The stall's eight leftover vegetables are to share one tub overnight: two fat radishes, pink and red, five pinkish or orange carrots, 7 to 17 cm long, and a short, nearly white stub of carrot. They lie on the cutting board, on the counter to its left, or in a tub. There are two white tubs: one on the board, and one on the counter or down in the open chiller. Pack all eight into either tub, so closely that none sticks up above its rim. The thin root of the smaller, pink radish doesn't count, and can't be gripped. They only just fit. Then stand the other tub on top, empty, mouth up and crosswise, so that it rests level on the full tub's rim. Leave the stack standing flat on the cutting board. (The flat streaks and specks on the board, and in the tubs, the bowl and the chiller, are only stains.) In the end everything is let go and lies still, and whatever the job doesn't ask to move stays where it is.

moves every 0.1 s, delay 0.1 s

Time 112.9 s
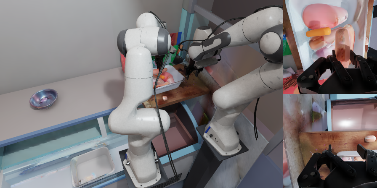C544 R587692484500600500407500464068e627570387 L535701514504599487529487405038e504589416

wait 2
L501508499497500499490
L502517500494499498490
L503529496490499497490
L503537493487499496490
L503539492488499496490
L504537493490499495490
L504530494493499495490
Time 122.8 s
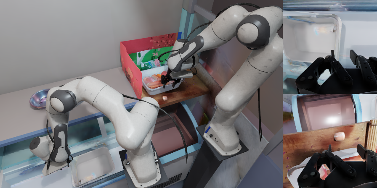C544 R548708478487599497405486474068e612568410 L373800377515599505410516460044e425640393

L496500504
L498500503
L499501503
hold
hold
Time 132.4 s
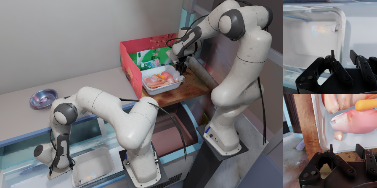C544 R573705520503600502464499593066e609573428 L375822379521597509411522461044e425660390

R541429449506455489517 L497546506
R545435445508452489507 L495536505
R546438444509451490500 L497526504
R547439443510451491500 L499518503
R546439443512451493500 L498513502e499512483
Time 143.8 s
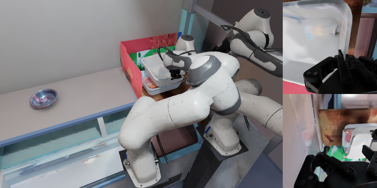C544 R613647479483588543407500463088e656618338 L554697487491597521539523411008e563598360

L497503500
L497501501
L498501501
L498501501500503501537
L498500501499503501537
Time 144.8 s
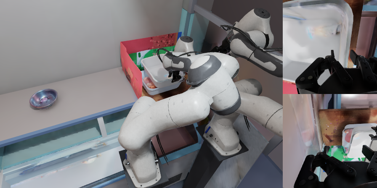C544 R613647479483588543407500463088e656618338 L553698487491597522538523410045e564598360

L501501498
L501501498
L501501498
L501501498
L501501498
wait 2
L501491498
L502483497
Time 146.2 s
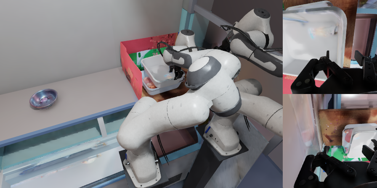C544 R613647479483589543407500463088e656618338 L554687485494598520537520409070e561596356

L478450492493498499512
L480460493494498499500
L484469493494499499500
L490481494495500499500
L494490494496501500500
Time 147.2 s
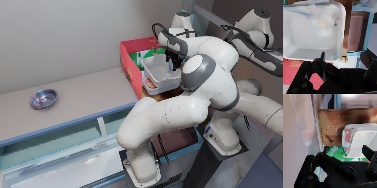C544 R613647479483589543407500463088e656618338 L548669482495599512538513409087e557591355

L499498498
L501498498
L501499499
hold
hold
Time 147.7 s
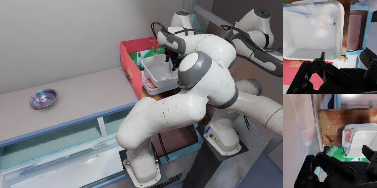C544 R613647479483588543407500463088e656618338 L547668482495599511537512408087e555589355

hold
hold
hold
hold
hold
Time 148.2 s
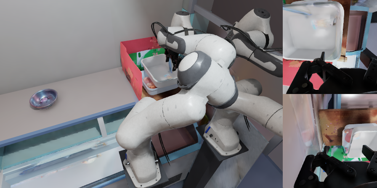C544 R613647479483588543407500463088e656618338 L547668482496599511538512408087e555589355

hold
hold
hold
hold
hold
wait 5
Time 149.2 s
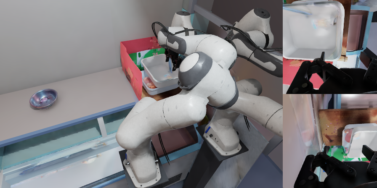C544 R613647479483588543407500463088e656618338 L547668482495599511538512408087e555589355

done
